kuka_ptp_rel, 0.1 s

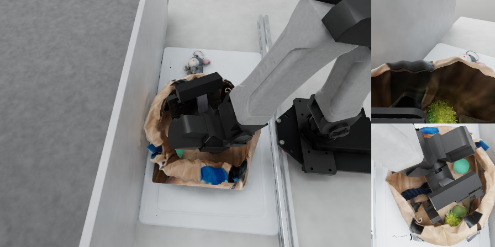R joints 14 106 33 10 67 59, 306 -67 19, 40 -85 -35, -90 -44 3, 74. Camera 293 261 551, 3 -46 -89, -100 -8 1

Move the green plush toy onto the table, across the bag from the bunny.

PTP_REL {A1 -0.09, A2 -0.16, A3 -0.14, A4 0.34, A5 -0.21, A6 -0.33}
GRIP(33.5)
